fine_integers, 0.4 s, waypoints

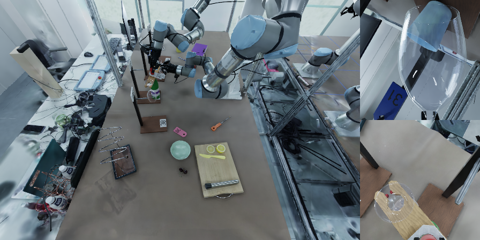R 632 133 285, 26 21 -94, 63 -78 0, 27. L 610 -64 190, 94 -34 -5, 27 82 -50, 11. Camera 403 1107 996, 1 -59 -80, -100 -4 2
63220,13313,28504,-28174,-9950,-4911,2715,60985,-6365,18977,-1483,16507,-6649,1070

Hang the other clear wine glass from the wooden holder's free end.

63208,13326,28505,-28166,-9943,-4906,0,61249,-1817,20206,1338,15690,-1384,0
